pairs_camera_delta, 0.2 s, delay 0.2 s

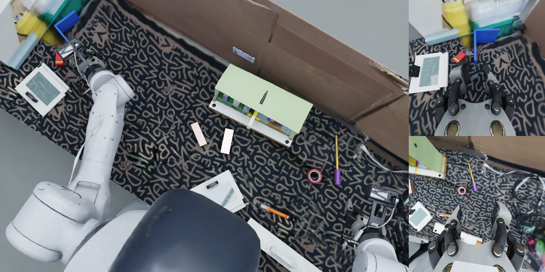R 418 186 1040, 18 -45 87, 96 29 -5, 66. L -395 -262 1249, -57 -59 57, 77 -63 11, 28. Camera 1272, 0 -17 -99

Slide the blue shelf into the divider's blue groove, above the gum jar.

R: position x=+0 y=+0 z=+0 rotation rx=+0.0 ry=+0.0 rz=+0.0 grip=-1 | L: position x=-10 y=-6 z=+8 rotation rx=-1.0 ry=+0.6 rz=-0.7 grip=+1
